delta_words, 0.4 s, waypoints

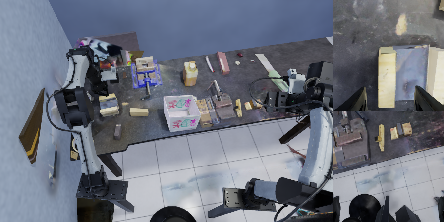R 403 616 392, 1 88 48, 100 3 -7, 98. L -299 818 605, 24 97 3, 24 -3 -97, 48. Camera 927, 0 86 51, 100 0 0

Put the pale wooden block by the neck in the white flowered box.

L right 9 up 4 away 5 tipaway 1 cw 2 tipright 2 close 1
